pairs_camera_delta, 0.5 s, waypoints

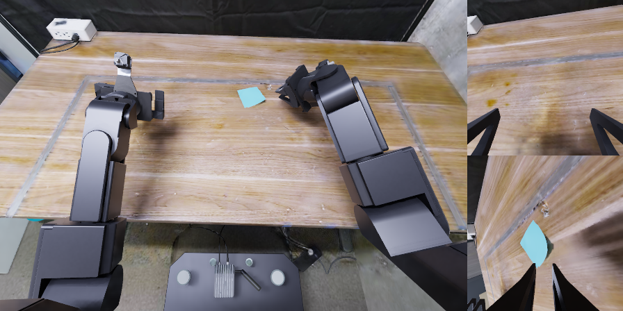R 137 -182 601, -49 -15 86, 59 67 45, 18. L -244 -156 539, -8 -49 87, 99 9 14, 99. Base. Camera 492, 2 -49 -87

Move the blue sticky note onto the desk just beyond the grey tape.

R: position x=-13 y=+15 z=+37 rotation rx=-2.0 ry=+0.0 rz=+0.2 grip=+2 | L: position x=+0 y=+0 z=+0 rotation rx=-0.1 ry=+0.0 rz=+0.0 | base forward=+0 left=+0 turn_left=+0.0
